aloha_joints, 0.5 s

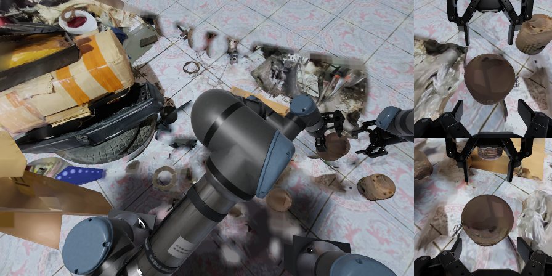R joints -115 -138 -104 -44 121 -120, 477 -520 114, -1 57 -82, 100 0 -1, 88. L joints -128 -155 -78 -15 63 46, 479 -397 117, -1 -57 -82, -100 0 1, 87. Camera 78 1 1002, 37 11 -92, 13 -99 -7
[-2.232, -2.705, -1.359, -0.254, 1.100, 0.809, 0.99, -2.005, -2.411, -1.823, -0.771, 2.107, -2.093, 1.00]

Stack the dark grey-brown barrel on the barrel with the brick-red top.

[-2.242, -2.765, -1.321, -0.227, 1.105, 0.798, 1.00, -2.010, -2.474, -1.810, -0.724, 2.105, -2.100, 1.00]
